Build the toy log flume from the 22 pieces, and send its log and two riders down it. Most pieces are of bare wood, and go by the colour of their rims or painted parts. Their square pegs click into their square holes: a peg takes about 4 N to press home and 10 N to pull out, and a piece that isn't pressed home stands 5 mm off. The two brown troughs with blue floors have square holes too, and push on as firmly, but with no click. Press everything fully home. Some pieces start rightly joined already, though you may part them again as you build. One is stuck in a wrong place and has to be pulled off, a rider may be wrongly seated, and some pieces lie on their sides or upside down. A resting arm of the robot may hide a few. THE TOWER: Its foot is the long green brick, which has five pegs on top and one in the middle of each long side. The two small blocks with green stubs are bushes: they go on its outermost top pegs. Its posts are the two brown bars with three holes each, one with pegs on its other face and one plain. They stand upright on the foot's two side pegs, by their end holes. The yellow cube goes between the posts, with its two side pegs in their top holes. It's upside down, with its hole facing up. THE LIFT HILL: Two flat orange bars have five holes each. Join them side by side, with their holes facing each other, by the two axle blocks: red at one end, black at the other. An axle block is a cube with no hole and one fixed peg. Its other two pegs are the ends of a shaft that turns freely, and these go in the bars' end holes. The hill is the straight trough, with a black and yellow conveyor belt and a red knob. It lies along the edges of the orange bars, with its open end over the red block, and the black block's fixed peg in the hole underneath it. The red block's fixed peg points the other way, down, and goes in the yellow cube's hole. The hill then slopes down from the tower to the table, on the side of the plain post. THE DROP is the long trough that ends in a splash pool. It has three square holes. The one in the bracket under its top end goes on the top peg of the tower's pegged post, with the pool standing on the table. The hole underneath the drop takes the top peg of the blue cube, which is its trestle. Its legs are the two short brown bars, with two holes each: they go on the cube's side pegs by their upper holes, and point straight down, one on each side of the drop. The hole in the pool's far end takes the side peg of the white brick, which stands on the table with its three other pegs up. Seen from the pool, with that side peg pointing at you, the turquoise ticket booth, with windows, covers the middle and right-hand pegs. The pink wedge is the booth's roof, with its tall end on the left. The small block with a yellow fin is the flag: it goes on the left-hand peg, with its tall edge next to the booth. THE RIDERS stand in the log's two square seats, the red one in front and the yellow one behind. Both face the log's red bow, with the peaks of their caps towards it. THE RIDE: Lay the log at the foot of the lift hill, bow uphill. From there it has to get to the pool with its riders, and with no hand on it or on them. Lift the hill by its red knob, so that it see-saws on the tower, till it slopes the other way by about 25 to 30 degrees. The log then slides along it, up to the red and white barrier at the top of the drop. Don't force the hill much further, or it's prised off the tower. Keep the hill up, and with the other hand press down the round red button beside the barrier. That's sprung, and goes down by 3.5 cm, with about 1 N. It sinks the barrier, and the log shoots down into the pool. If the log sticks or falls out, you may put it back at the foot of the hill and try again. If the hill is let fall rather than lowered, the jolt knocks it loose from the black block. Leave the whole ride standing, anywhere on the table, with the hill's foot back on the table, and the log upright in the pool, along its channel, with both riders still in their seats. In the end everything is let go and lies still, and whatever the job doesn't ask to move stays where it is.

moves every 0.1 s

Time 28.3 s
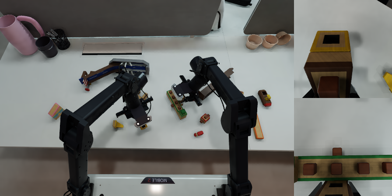C563 R534704351453586478461502592031 L485694327514597482410505456031

R500498500 L500494494503487494490
L504504498504483493490
L509506503506480491490
L513506509506479489490
L516507512505479488490
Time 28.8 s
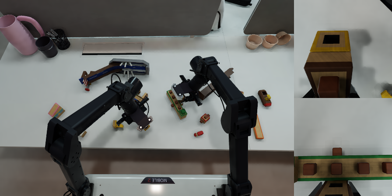C563 R534703351453586478461502592031 L486696326526596494426516435031

L517507513505480487490
L518506513504480486490
L519504514504480486490
L519503514503481485490
L519501514503481484490
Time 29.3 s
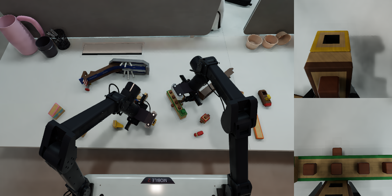C563 R534703351453586478461502592031 L491701331542590509453530417031

L519499513502482483490
L519497513501482482490
L518495512500483481490
L518494510500484481490
L517492509500485481490
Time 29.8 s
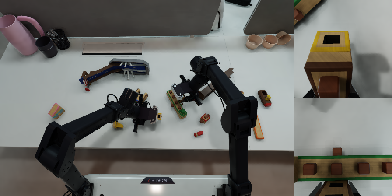C563 R534703351453586478461502592031 L496702334557579522485536408031

L516490509499485480490
L516488508499486479490
L516487506498487478490
L515485506498488478490
L514483505498489478490
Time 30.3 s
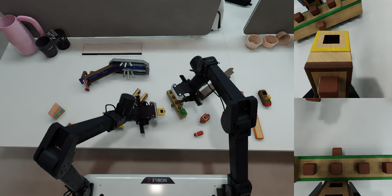C563 R534703351453586478461502592031 L500701335571563532515531406031

L514482504497490477490
L514481503497491477490
L515482504496492476490
L516485505495493477490
L516489508496495480490
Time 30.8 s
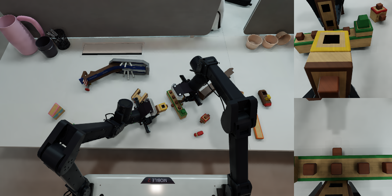C563 R534703351453586478461502592031 L505698336582543539536514408031

L516491510498497483490
L513494509500499488490
L512495509501500492490
L512495509502500493490
L511497509501500494490
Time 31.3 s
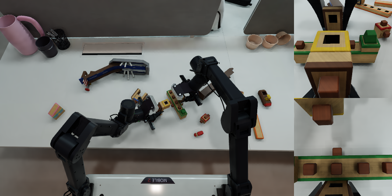C563 R534703351453586478461502592031 L510700340585534539540505409031

L511498508502500494490
L511497508502500495490
L511498508502500495490
L511497509502500495490
L511496508502500496490
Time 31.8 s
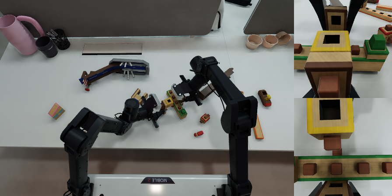C563 R534703351453586478461502592031 L514702342587531539541501409031

L510495506503500497490
L508494505503500497490
L507495506503499498490
L507494506503499498490
L507494506503499498490
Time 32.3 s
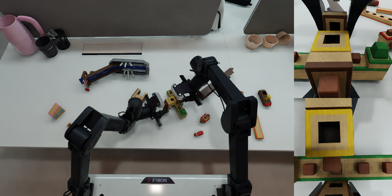C563 R534703351453586478461502592031 L518702344587529539540501409031

L506496505502500498490
L504496504
L503496503
L502496502
L501496502
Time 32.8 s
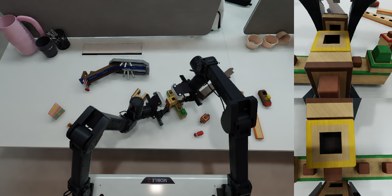C563 R534703351453586478461502592031 L519702345588529539540501408031

L501496502
L501496502
L501495502
L500496501
L500497501
hold
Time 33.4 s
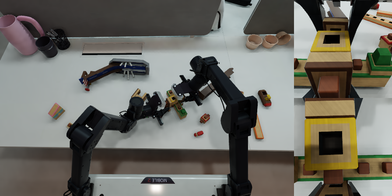C563 R534703351453586478461502592031 L520701345588527539540502408031

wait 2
L501500500
L502500500
L504500501500502500490
L505501502
L506503501500502501490
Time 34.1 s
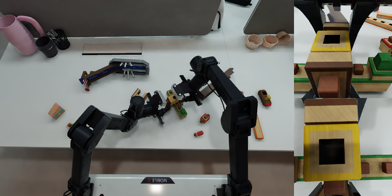C563 R534703351453586478461502592031 L521700346588526539540502408031

L505504500
L505503499
L504503500
L504504500
L504503501
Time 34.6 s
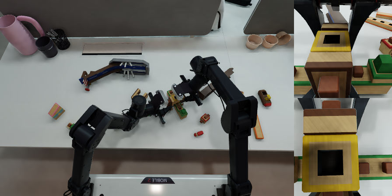C563 R534703351454586479461502592031 L523701347588527538539502408031

R498499499 L504502501
R497499499 L503502500
R496499498 L502502500
R496499498 L502502500
R496499498 L502502499
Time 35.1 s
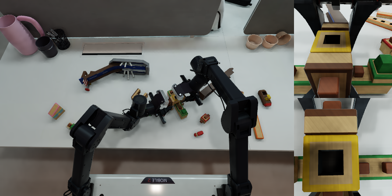C563 R535704351455587479461502592031 L523701347588527538539502408031

R497499499 L502501499
R497498498 L502501499
R497498498 L502501499
R497498499
R497498499
R497498499
R496498499 L498500499
R497498499 L496500498
R497498498 L494500497
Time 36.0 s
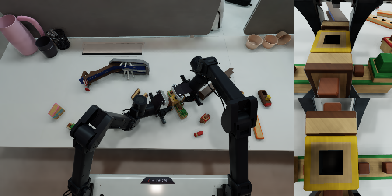C563 R534704351454586478461502592031 L523702347588528538539502408031

R497498499 L493499497
R502499501 L494499498
R504500503 L496499499
R505500503 L496499499
R504500502 L496500499
